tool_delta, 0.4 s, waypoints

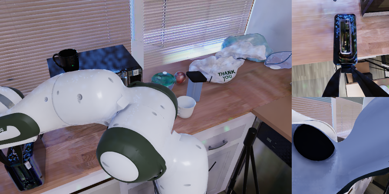R -447 659 470, 2 100 -2, 95 -1 31, 32. Camera 848, 0 62 78, 100 0 0

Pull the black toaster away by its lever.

R477500500501503502488
